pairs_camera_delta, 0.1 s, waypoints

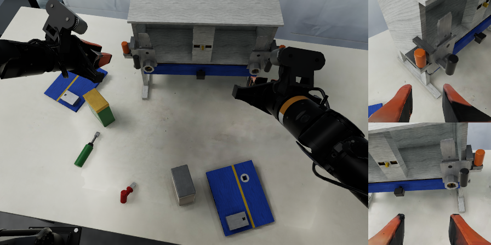R 158 -79 553, -14 -45 88, 97 10 20, 46. L -185 -153 608, 53 -23 82, 72 63 -29, 28. Camera 704, 1 -47 -88

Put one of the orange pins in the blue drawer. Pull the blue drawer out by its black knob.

R: position x=-23 y=-18 z=+32 rotation rx=-2.3 ry=+2.8 rz=-0.9 grip=-1 | L: position x=+9 y=-18 z=+7 rotation rx=+0.6 ry=+2.9 rz=+2.0 grip=-1
